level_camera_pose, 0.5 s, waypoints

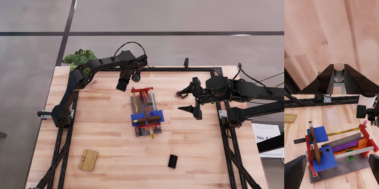R 162 749 329, -85 52 8, 10 1 100, 69. L -123 962 551, -23 97 9, -27 2 -96, 10. Camera 1029, -1 90 43, 100 1 0
R541687332415552508510501600069 L469741388477597509473502404010

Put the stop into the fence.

R541687332415552508510501600068 L483713375511595530482532407000
